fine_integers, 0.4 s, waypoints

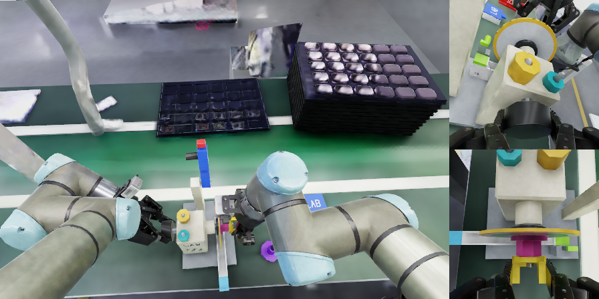R 271 -14 132, 4 22 -97, 100 4 5, 40. L 264 170 125, -30 -72 -62, -89 -3 46, 54. Camera 86 26 770, 56 -3 -83, -5 -100 0
27133,-1367,13203,-20727,-21715,-2800,4027,26409,17006,12504,17763,-13967,2922,5429

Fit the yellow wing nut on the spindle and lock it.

27138,-1372,13203,-20718,-21719,-2828,0,26436,17016,12577,17930,-16800,6748,5422
